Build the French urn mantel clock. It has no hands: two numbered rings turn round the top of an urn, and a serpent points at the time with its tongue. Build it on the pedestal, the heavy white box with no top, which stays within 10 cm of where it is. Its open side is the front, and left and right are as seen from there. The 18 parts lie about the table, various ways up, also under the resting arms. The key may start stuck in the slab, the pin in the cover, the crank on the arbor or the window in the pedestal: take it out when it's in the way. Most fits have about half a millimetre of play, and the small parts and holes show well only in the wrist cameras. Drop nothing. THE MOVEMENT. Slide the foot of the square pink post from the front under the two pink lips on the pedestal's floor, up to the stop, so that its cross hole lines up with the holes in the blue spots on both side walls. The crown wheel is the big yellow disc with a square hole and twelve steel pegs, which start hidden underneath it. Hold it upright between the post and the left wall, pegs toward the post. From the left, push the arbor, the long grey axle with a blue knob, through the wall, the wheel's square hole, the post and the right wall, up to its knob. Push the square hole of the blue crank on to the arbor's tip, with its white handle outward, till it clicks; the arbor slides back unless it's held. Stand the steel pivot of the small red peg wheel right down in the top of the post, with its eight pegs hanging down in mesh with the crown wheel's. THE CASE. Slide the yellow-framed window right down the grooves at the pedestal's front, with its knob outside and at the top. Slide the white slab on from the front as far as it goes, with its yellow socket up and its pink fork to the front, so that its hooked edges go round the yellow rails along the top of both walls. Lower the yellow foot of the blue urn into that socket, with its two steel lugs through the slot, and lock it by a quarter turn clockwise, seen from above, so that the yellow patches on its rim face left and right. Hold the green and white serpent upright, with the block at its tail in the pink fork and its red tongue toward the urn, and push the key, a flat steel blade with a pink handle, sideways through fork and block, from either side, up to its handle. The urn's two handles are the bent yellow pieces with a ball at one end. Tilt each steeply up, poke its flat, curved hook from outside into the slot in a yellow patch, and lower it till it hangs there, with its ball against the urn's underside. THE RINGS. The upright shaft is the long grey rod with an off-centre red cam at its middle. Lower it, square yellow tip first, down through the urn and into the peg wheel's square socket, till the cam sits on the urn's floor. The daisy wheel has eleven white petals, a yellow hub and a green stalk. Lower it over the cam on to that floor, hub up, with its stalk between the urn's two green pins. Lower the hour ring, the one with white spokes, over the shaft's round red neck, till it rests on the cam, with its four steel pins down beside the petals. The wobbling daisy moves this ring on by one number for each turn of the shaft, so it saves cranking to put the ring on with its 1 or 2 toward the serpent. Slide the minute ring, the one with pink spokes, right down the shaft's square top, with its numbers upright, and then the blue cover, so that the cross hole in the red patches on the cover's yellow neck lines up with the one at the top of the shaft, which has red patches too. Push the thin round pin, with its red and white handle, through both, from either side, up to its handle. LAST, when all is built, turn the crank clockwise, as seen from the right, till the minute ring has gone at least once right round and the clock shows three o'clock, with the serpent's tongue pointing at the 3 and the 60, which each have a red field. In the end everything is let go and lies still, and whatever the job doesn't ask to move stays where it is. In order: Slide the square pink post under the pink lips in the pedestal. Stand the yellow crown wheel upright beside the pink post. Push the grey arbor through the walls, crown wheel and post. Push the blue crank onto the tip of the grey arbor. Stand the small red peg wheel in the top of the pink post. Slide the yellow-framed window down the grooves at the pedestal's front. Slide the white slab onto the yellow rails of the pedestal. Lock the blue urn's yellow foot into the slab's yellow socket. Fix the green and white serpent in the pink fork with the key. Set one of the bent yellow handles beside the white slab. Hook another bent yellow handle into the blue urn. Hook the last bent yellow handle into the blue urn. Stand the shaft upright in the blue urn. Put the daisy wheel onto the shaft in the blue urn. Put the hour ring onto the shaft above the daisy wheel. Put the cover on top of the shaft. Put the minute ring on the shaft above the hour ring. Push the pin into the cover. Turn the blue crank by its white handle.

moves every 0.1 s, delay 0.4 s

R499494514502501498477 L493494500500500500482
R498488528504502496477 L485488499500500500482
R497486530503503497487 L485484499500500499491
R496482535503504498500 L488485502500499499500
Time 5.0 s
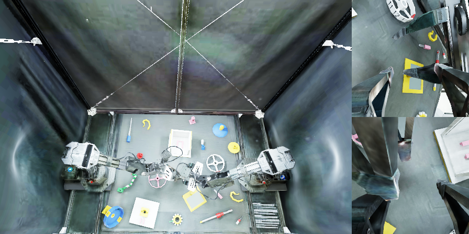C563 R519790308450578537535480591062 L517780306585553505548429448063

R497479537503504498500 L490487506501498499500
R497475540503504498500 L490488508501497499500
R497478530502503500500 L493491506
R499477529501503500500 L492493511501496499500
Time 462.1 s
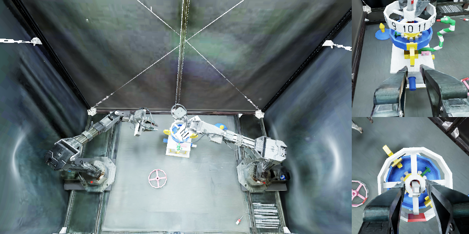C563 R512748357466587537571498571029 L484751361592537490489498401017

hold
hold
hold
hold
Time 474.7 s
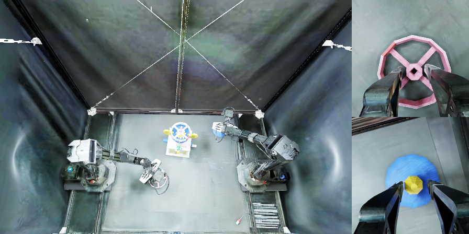C563 R586803387513587548597497478034 L484811302542586471442501419033

R500500500500500500487 L499500500500500500489
hold
hold
hold
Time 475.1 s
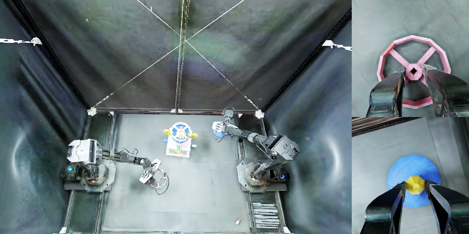C563 R586802387513587548597498477026 L484811302542586471441501419023

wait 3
R498485501 L502486499
R496471502500498499490 L505472499499500499490
R484461507500494499490 L516457495499502497490
R474461510499491499490 L528448494499503495490
R467470510498489499490 L532450491500504494490
R464477509498488499490 L531455489500505494490
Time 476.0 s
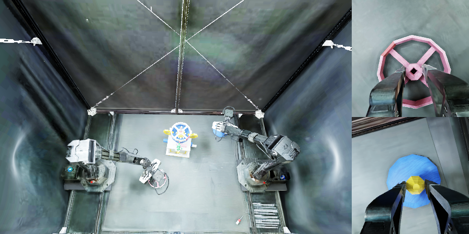C563 R585800388514587548597497478026 L483809302541586470442500419023

R465484508498488498490 L530458488499504494490
R477491505499492498490 L522470492499502495490
R476492504499492499490 L522468492500502495490
R472491504498490498490 L525464492499502495490
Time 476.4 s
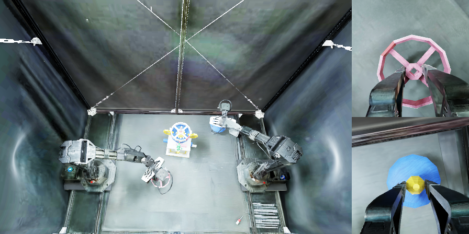C563 R577788391510587548599495489026 L490795300542585468440500420023

R467489506498488498490 L529458490499502495490
R476492503499491499490 L522469493499501496490
R487496501499496500490 L521471497500500497490
R495498500 L524468501499499497490
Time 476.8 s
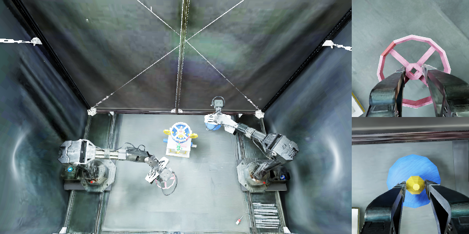C563 R568784393507588547600492500026 L497785297544583466438501422023

R498498500 L527461503499498497490
R499499500 L521470502499499497490
R498499500 L519471508500497498490
L522467513500496498490
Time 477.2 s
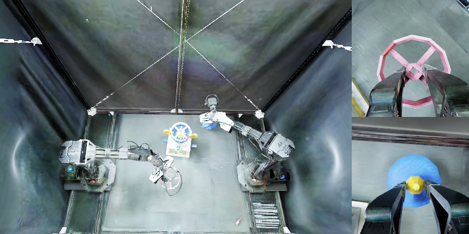C563 R561782394504589546599491509026 L503775296546581464437502422023

L524462518500494498490
R499499501 L518471514500496497490
L516471518501495498490
L517467520501493498490
